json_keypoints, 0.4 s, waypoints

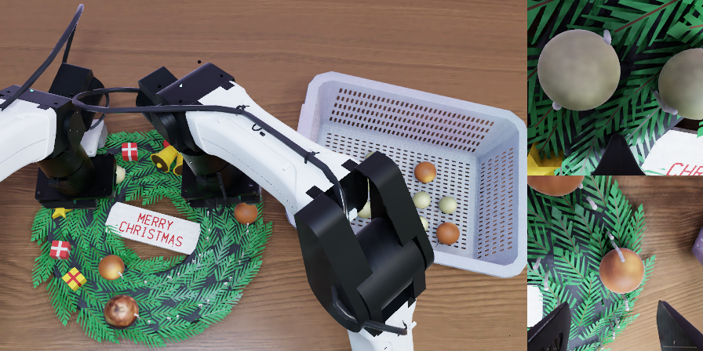R 297 -58 86, -3 -28 -96, -1 -96 28, 50. L 311 150 29, -4 -11 -99, 3 -99 11, 0. Camera 4 -7 833, 40 -11 -91, -3 -99 11
{"right": {"points": [300.7, -24.5, 201.4, 297.3, -24.5, 76.5, 296.4, -91.5, 96.0]}, "left": {"points": [315.6, 162.9, 148.6, 311.3, 139.8, 30.5, 310.7, 159.7, 28.3]}}

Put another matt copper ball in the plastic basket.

{"right": {"points": [296.6, -37.8, 152.2, 294.6, -41.1, 27.2, 294.1, -108.2, 48.9]}, "left": {"points": [313.9, 165.2, 135.7, 309.3, 143.4, 17.4, 308.7, 163.3, 15.5]}}
